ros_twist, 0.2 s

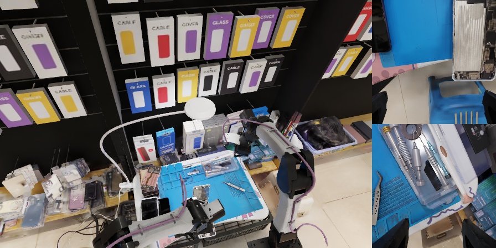R 399 -267 149, 17 21 -96, 91 -40 8, 48. L 118 21 106, 21 1 -98, -7 -100 -2, 90. Camera -139 99 1000, 66 -14 -74, -21 -98 0

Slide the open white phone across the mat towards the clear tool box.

right_twist: {linear: {x: 0.051, y: 0.034, z: -0.056}, angular: {x: -0.09, y: 0.05, z: 0.44}}
right_gripper: {position: 0.045}
left_twist: {linear: {x: 0.013, y: -0.111, z: -0.072}, angular: {x: 0.01, y: 0.06, z: -0.02}}
left_gripper: {position: 0.090}
